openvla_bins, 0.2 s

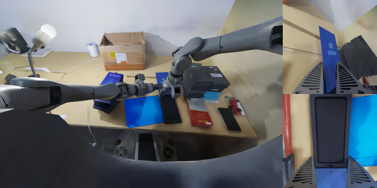R 179 26 785, 0 54 84, -100 6 -3, 104. L 136 -51 825, 72 -10 68, 63 -29 -72, 40. Base. Head 0 47. Camera 624, 0 -68 -73

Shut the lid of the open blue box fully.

128 130 132 121 127 128 213 129 119 120 141 137 151 86 128 128 128 128 128
